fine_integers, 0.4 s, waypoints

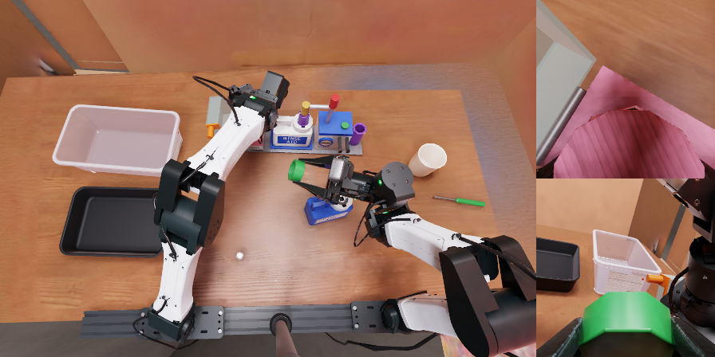R 304 -34 210, 29 96 1, 92 -28 26, 45. L 503 88 82, 45 24 -86, 43 -90 -2, 60. Camera 68 36 801, 35 0 -94, -3 -100 -1
30402,-3434,21004,-13062,-12686,-16141,4548,50304,8751,8220,-28301,-6389,-7726,5987

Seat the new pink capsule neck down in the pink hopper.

33294,-12004,20956,-15094,-11440,-17760,0,50135,8522,8374,-28411,-6420,-7576,7344
